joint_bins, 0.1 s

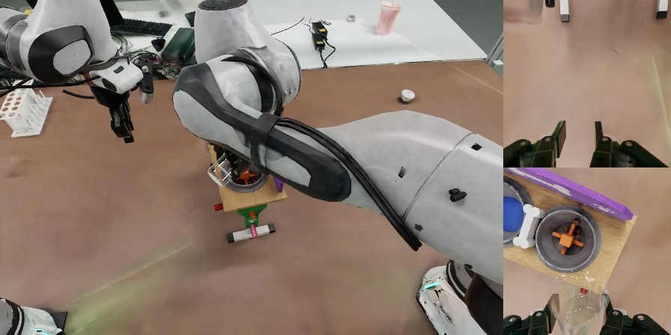R joints 137 47 -96 -104 50 96 92, 239 10 303, -1 3 -100, -85 -53 0, 51. L joints -16 -13 -19 -132 -2 119 48, 391 251 282, 0 2 -100, -99 -14 -1, 36. Camera -202 3 857, 62 -6 -79, -10 -99 0

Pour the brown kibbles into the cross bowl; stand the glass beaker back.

127 130 127 129 130 127 127 32 128 128 128 128 128 128 128 104
